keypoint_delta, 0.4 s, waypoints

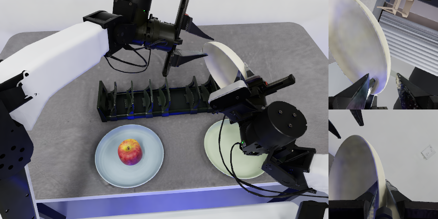R 178 337 363, 6 -8 100, 72 -69 -10, 7. L 96 318 415, 95 30 8, 25 -88 40, 34. Camera 607, 0 80 60, 100 0 0

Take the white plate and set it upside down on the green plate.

R500500500505495499496505501 L534508507500495492504489498
